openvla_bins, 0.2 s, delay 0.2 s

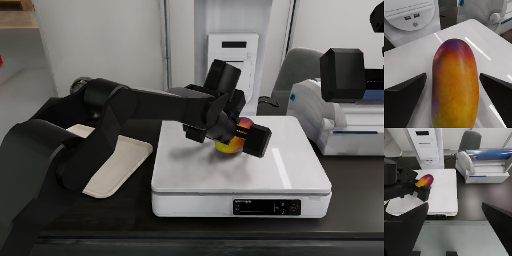R 250 -48 435, -1 16 99, 100 2 1, 86. L 98 21 708, 41 22 89, 84 29 -45, 86. Camera 506, 0 -85 -52

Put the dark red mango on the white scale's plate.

128 128 128 128 128 128 255 125 122 119 128 128 128 255
